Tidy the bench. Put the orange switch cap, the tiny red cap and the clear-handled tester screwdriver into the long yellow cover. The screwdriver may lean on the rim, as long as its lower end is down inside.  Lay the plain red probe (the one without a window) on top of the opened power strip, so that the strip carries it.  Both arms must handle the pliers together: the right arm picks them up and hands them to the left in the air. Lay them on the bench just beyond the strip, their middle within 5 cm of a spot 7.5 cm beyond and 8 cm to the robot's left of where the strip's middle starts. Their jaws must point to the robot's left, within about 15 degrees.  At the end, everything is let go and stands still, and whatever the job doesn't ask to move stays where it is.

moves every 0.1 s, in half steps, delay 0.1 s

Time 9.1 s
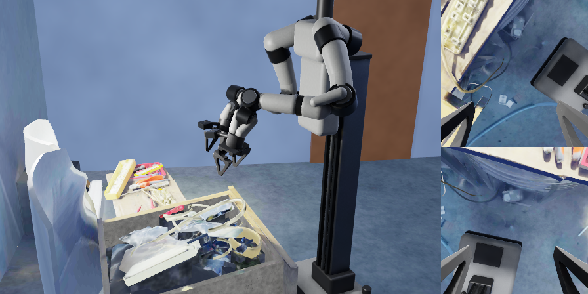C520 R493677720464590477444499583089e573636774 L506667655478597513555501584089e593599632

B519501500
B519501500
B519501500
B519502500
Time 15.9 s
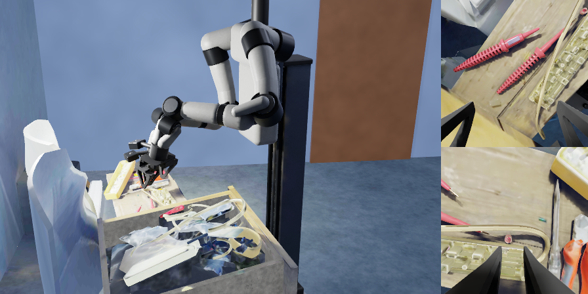C520 R434692681477596487447499585023e508636728 L446667630478597514555501584089e533599606

R498508495503500499500
R496504500
R497502503
R497502503
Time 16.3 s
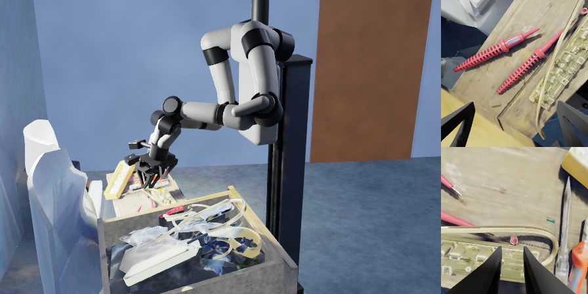C520 R435693680479597487447499585023e508635727 L446667630478597514555501584089e533599606

R497502503
R499502504
hold
hold
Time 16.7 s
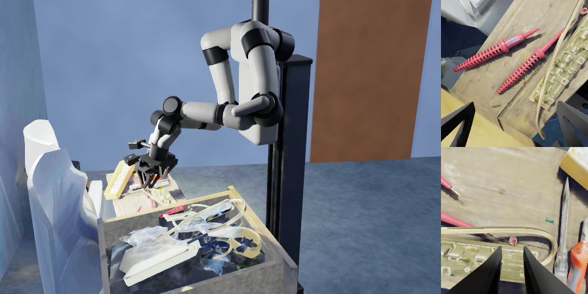C520 R435693680479597488447499585023e507635726 L446667630478597514555501584089e533599606

hold
R499518502506504491500
R501534503509506484500
R500520500506504490500
R495514502505504493500
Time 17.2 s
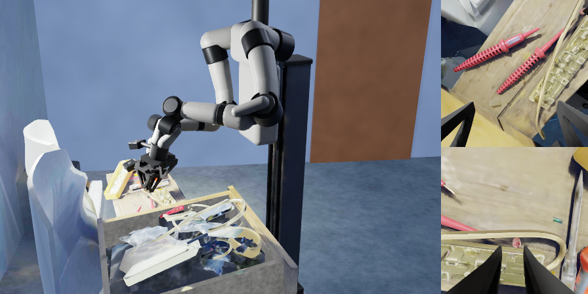C520 R436698679485598491448500585023e505634723 L446667630478597514555501584089e533599606

R499520502506504490500
R499516504506504491500
R497510501505502493500
R497512501505502493500
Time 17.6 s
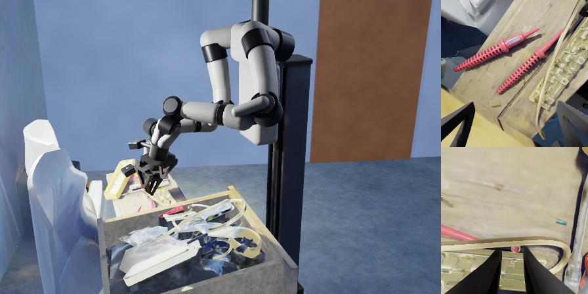C520 R436701679490599495449500586023e502633720 L446667630478597514555501584089e533599606

R499512504504502495500
R499510504503502497500
R499512504504502495500
R497512503504502495500
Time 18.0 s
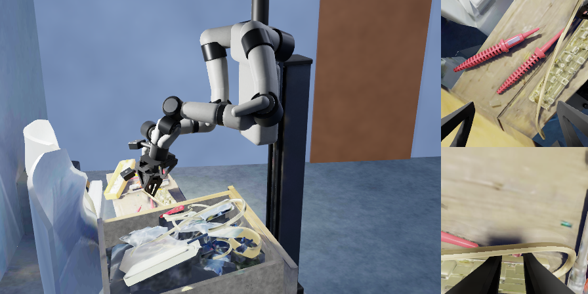C520 R436704679494600497450499587023e500632718 L446667630478597514555501584089e533599606

R496506500
R497502501501502498500
R499502504
R499502504
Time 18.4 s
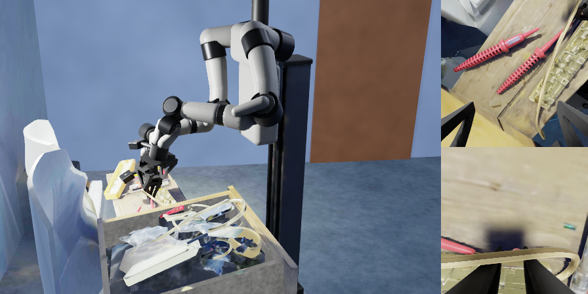C520 R436705679497600499451499587023e498631717 L446667630478597514555501584089e533599606

Re506500491
hold
R503500497
R504502500
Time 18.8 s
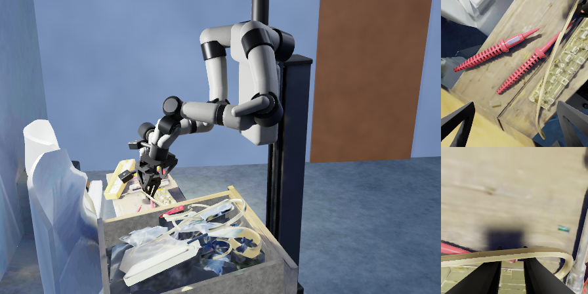C520 R435705680496600499451498587023e498631716 L446667630478597514555501584089e533599606

R503502503
hold
hold
hold
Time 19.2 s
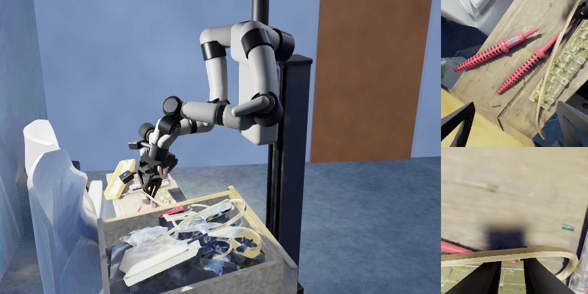C520 R436705680496600499451499587023e498631716 L446667630478597514555501584089e533599606

hold
hold
hold
R500498500
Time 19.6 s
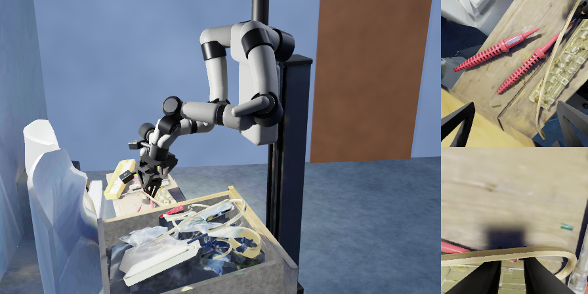C520 R436705680496600499451499587023e498631716 L446667630478597514555501584089e533599606

R501498503
R502500501500500500477
R502500501500500500477
R502500501500500500489
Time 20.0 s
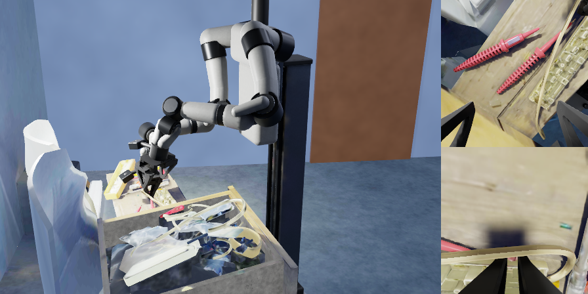C520 R436705680496600499451499587010e499631716 L446667630478597514555501584089e533599606

R502500501500500500492
R500500500500498500492
R500500500500498500492
R498490499498492506492
R498482499493486512492
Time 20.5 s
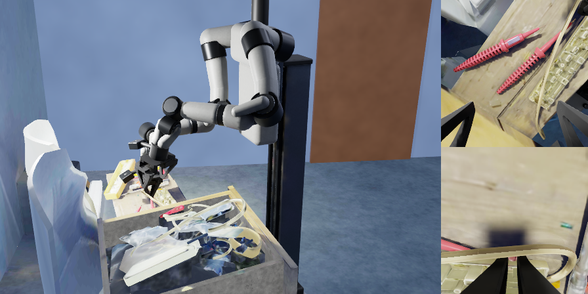C520 R435704680496600499451499587009e499631717 L446667630478597514555501584089e533599606

R501472498489480517492
R504470500486476518492
R502464501485476520492
R497458501483476521492
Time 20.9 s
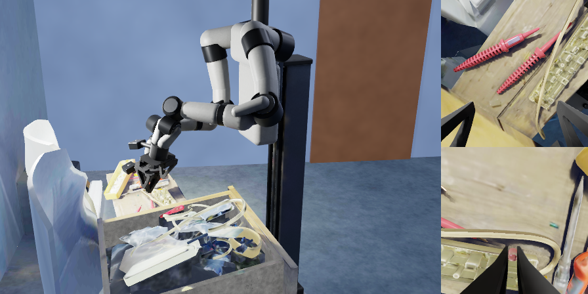C520 R434698680484598490440498580009e502634727 L446667630478597514555501584089e533599606

R492462499484486517492
R488470502488494514492
R494486498491498507492
R500494496
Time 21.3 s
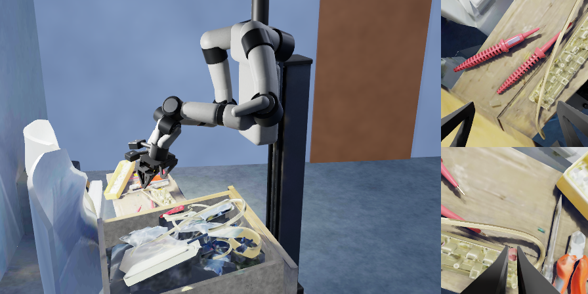C520 R432691681473594480434497575009e505635737 L446667630478597514555501584089e533599606

R507502494
R503500493
R502500494
R502498494
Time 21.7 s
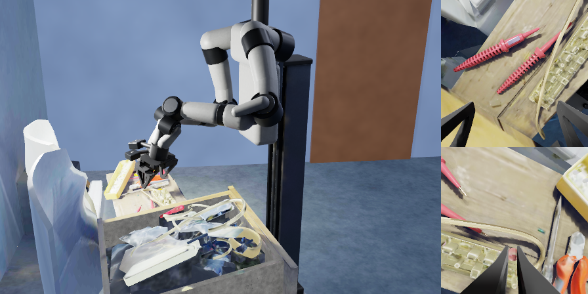C520 R432690681473594479434498575009e505635738 L446667630478597514555501584089e533599606

R501500496
hold
hold
hold
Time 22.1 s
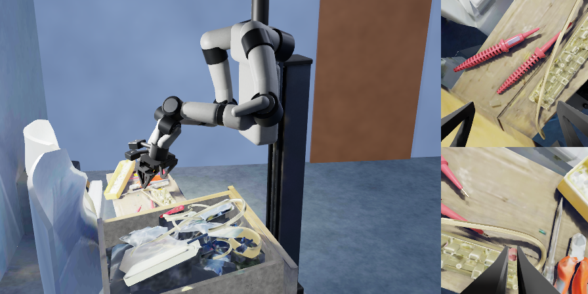C520 R432690680473594478433498575009e504635738 L446667630478597514555501584089e533599606

hold
R472498506503502497492
R442494511504504495492
R446490511
R441484507502504501492
R441492507504504495492
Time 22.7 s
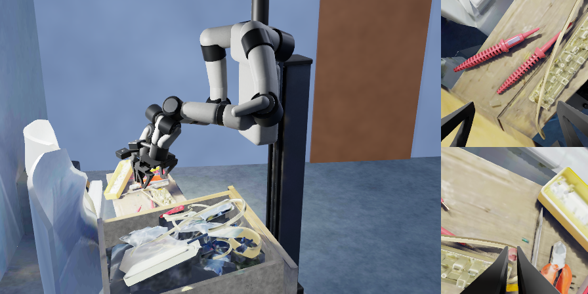C520 R424690682474595480434498576009e497633737 L446667630478597514555501584089e533599606

R426492511505506493492
R441484507
R447486503501504498492
R441492507501504496492
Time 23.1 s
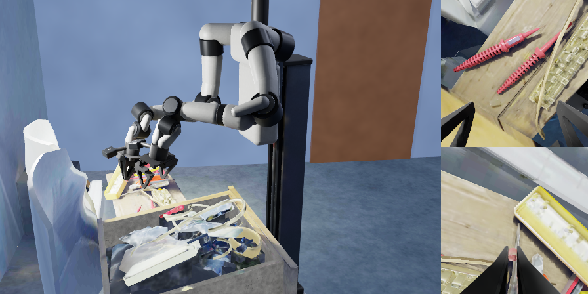C520 R413689684477596483437498577009e487629734 L446667629478597514555501584089e533599606

R424490513503506497492
R443480503
R460498497502502501492
R465518501501502496492
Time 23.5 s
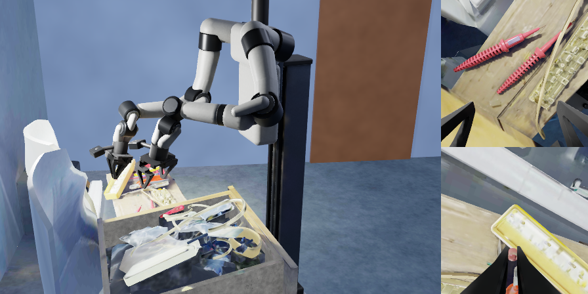C520 R402688686479597486439498579009e478623731 L446667629478597514555501584089e533599606

R474518507
R480510503
R490516494
R497526501
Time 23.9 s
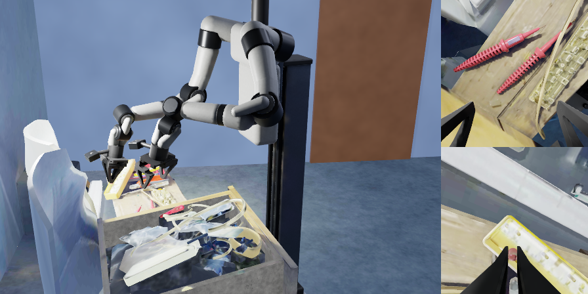C520 R399692686481597485439500579009e475620728 L446667629478597514555501584089e533599606

R498518506
R497512503
R496512500e492492499
R497514503e491492501
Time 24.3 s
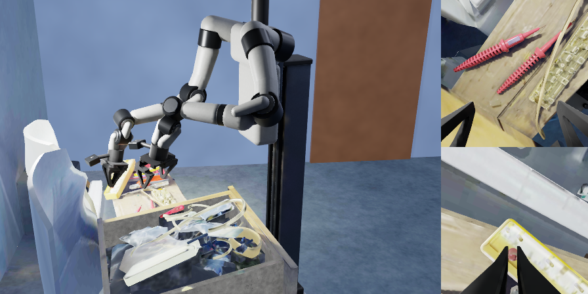C520 R399697686481597485439500579009e474619727 L446667629478597514555501584089e533599606

R496510500
R494510504
R497512501
R497506503
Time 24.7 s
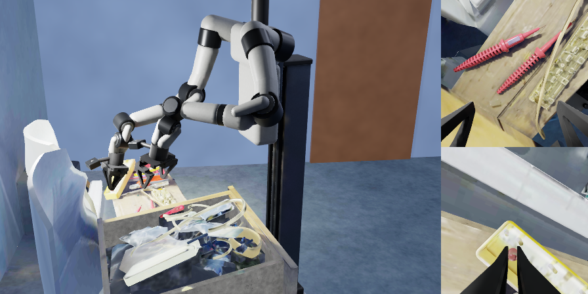C520 R399700686481597485439500579009e473619727 L446667629478597514555501584089e533599606

R494498500
R494494500
R494494500
R495496502
